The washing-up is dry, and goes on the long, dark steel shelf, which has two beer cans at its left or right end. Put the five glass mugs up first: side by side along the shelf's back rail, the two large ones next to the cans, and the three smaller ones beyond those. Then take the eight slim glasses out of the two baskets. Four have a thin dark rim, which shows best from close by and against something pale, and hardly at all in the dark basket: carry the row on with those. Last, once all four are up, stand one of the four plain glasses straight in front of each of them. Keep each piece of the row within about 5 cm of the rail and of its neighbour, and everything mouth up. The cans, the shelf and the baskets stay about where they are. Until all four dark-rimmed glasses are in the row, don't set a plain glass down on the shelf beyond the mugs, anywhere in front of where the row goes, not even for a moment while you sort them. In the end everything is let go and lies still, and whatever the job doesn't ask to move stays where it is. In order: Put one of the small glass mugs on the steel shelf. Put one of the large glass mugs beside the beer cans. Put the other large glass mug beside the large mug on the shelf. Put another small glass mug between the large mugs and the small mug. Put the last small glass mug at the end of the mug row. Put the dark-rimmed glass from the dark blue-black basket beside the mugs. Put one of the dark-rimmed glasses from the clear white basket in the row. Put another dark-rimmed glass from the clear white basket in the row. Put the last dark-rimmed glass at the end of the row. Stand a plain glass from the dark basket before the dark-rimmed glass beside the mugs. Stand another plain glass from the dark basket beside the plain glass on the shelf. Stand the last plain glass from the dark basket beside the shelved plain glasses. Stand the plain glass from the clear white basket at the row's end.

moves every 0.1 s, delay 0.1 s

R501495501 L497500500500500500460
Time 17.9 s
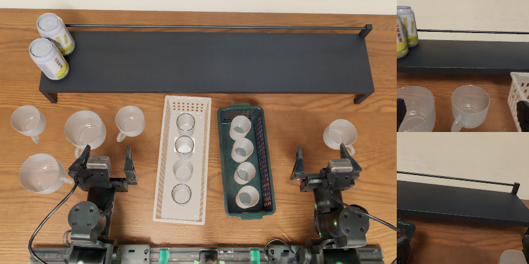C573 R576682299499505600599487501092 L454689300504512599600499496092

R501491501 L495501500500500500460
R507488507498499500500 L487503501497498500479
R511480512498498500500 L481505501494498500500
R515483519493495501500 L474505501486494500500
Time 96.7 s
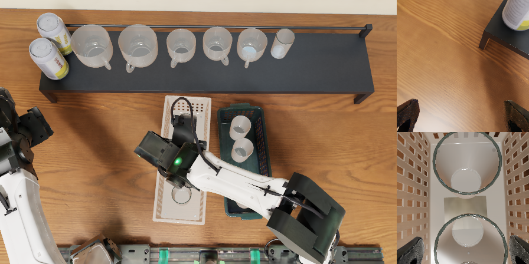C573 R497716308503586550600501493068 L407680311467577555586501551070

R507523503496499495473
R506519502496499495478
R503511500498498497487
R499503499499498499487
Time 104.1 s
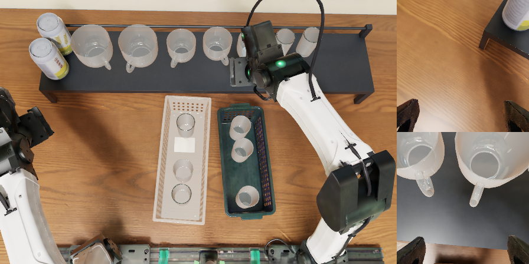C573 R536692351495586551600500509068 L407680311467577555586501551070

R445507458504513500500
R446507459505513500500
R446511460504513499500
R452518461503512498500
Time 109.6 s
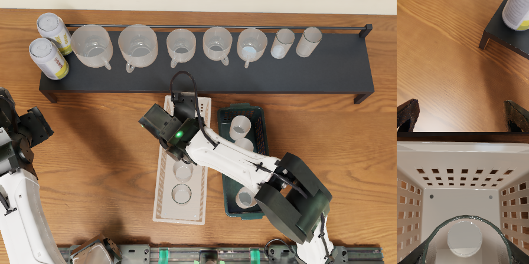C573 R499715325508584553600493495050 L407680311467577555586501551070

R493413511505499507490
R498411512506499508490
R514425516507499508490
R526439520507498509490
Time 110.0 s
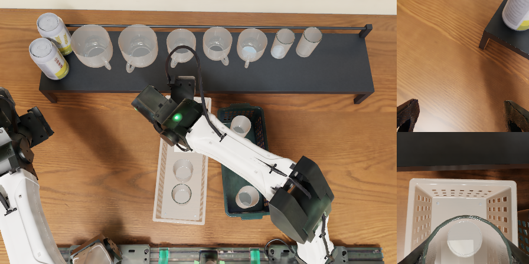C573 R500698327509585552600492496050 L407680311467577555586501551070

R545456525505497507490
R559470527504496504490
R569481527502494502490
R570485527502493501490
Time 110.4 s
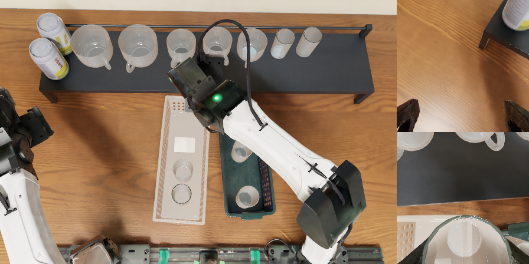C573 R516690337506584555600497493050 L407680311467577555586501551070

R568484526502491502490
R565482526503490502490
R563481526503489502490
R562481527504489502490
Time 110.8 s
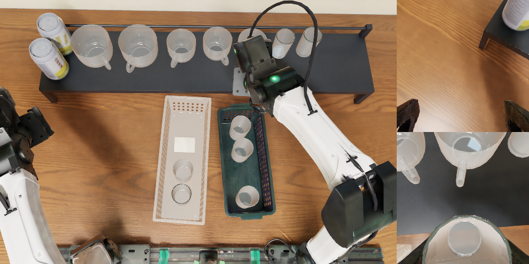C573 R544691347506584553600497494050 L407680311467577555586501551070

R561482527504488502490
R561483528504488502490
R559484532504488502490
R558483539505488502490
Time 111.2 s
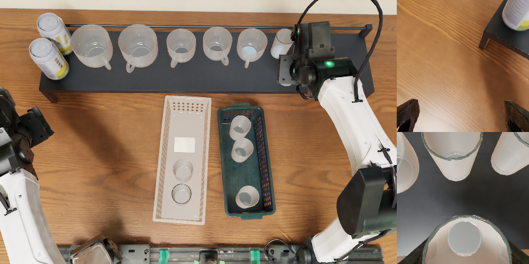C573 R571692355504585553600498497050 L407680311467577555586501551070

R557484539505489502490
R556484537505489502490
R545486536506490502490
R533489535506491502490
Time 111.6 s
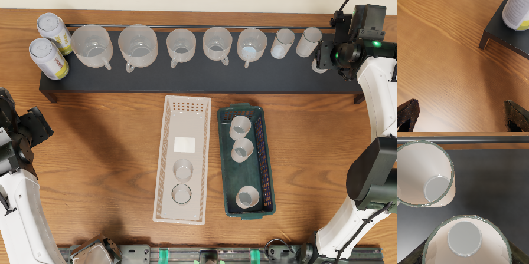C573 R595693366502585552600498500050 L407680311467577555586501551070

R513491528505492502490
R500492522505493502490
R493487515505494502490
R492482511506496502490
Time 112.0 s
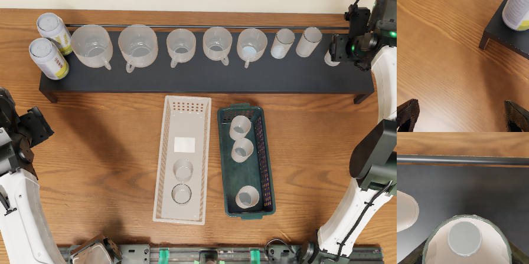C573 R604696373499585553600498504050 L407680311467577555586501551070

R492482508505497502490
R492482508505497502490
R492483508505497502490
R492482508505497502490
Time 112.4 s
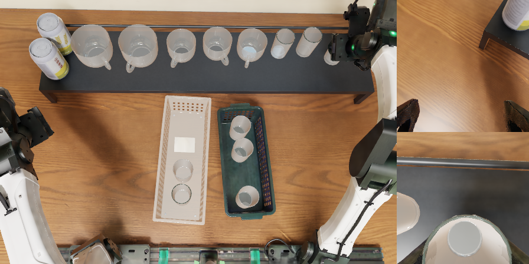C573 R603696373499585553600499505050 L407680311467577555586501551070

R493485506504498501490
R496489504503499501490
R497494501
R498495501
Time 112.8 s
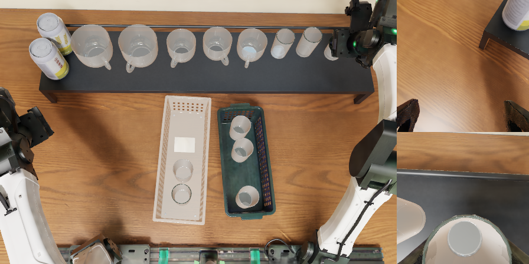C573 R603693375497583556600500506050 L407680311467577555586501551070

R498496500
R499496500
R499497500
R499497500
R499497500
R499497500
R499497500
R500497500
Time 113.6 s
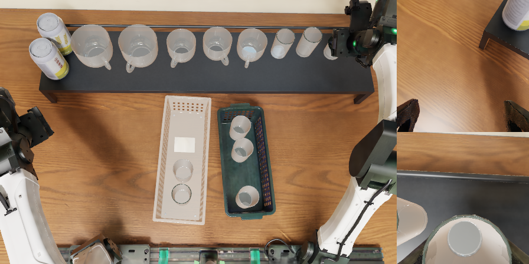C573 R602693375496583556600500507050 L407680311467577555586501551070

R500497500
R501497500
R501498500
R500497500
R501498500
R501498500
R500498500
R501501502 L503500499
R501503504 L506501498
R501506506 L515503495
R501511507 L523506491499501499500
R501516508 L534510487498502499500
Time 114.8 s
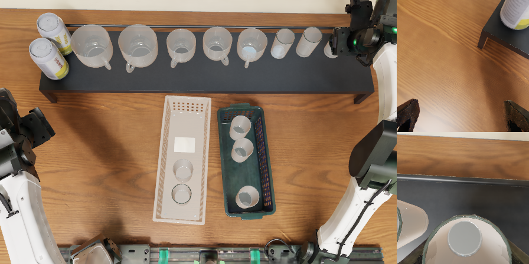C573 R602692376496582557600500507050 L408680311467577555586500550070

R501520509 L539512484497503498500
R501522509 L546514480496505498500
R502526508497500500490 L550515479496507498500
R502526506496500500490 L552516478496508498500
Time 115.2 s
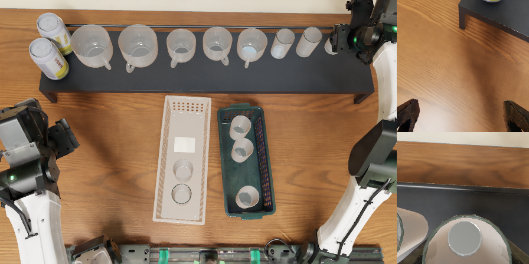C573 R602691378497581559600499507050 L424683305474579555591500542070

R501524505496500500490 L552516478495509498500
R501521504497500500490 L551516478495509498500
R501521502497500500490 L550517478494508499500
R501522502496500500490 L549517477494507499500
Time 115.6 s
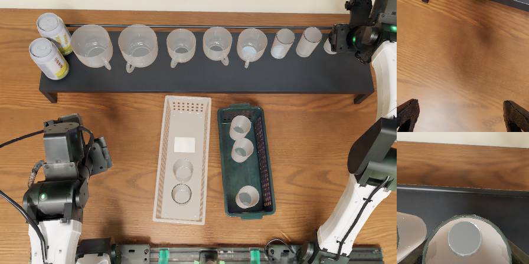C573 R603692379497581559600499507050 L444687298485583554596500526070

R501522501496500500490 L548517478495506499500
R501520501496500500490 L547516478495505499500
R501513500 L546516478495504500500
R501503500500500500521 L546516479495504500500
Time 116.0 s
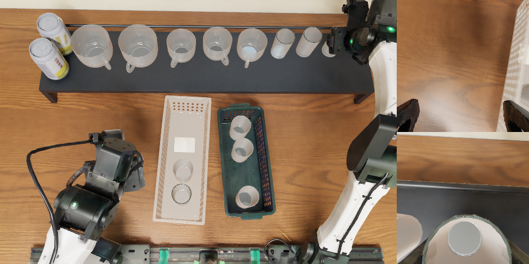C573 R603696379496582557600500507050 L464691290496586550600500509070

R501499500500500500521 L545518479495504501500
R504487498503501499514 L545518479496503501500
R507474497505501499500 L545518479496503501500
R507470494504501499500 L541517480498500501500
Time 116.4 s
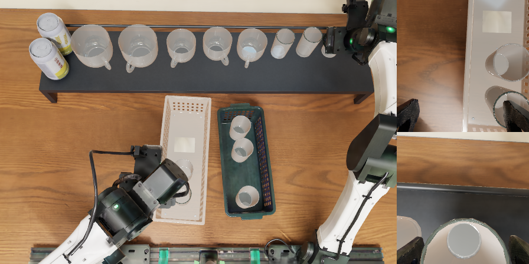C573 R603696380497582557600499507070 L481697281502590544600501495070

R506467490504501499500 L539514483500499500500
R504455484504501499500 L532511487502496498500
R505445478504501499500 L525509490503495498500
R504446472504501499500 L514505494503495498500
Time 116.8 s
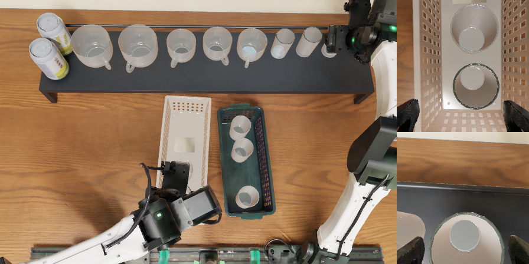C573 R602692377497582557600499507070 L493703273502592540599502490070

R504449469505501499500 L507504496503495498500
R500464453504503500500 L502502500503496499500
R495483438501504501500 L500502501503498500500
R491498427500507501500 L499502502503499501500
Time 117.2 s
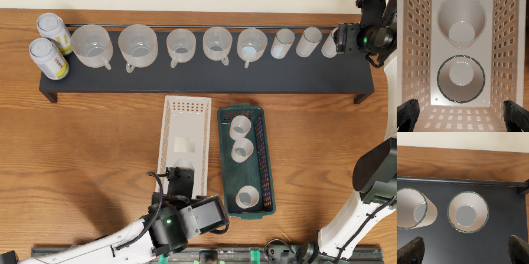C573 R601678368498579561600498506070 L496704272503591541600500493070

R489504422500510502500 L499502501502499502500
R487508419499513502500 L498503501502499502500
R486509419500514502500 L498503501
R485508421500513502500 L498503501
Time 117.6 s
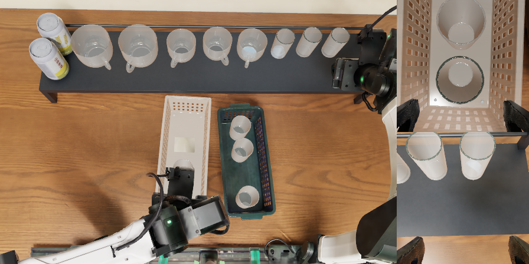C573 R596679344502578562600499498070 L496704272503591542600499494070

R486508421500513501500 L498502501
R490506432500511501500 L499502500
R492507439499509501500
R496509456498507501500
